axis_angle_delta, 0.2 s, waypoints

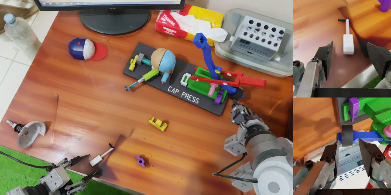R 525 -167 112, 69 20 -70, 12 92 38, 27. L 248 177 21, 70 -47 -54, -55 -83 1, 49. Camera 240 4 842, 29 10 -95, 32 -95 0

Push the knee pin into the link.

right position: 0.0 0.0 0.0; rotation: -0.89 0.28 0.36 0.6; gripper: 2.7
left position: 0.3 -0.1 -0.4; rotation: 0.79 0.20 0.58 0.3; gripper: 5.0
